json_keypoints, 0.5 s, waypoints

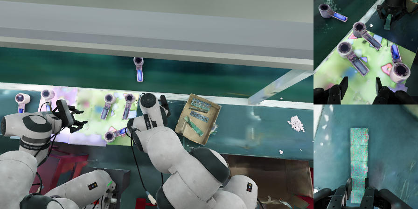R 399 51 13, 1 -3 -100, -93 -36 0, 28. L 329 392 174, 29 -50 -82, -86 -50 0, 56. Camera 170 4 1181, 25 2 -97, 8 -100 0
{"right": {"points": [397.3, 54.0, 132.6, 420.9, 59.2, 12.7, 376.5, 42.0, 12.7]}, "left": {"points": [294.1, 451.8, 272.1, 296.5, 373.1, 174.0, 361.9, 411.1, 174.2]}}

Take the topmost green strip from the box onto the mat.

{"right": {"points": [403.3, 53.2, 128.6, 413.8, 55.0, 8.7, 395.2, 47.6, 8.6]}, "left": {"points": [294.4, 452.0, 272.1, 296.5, 373.1, 174.0, 362.3, 411.4, 174.2]}}
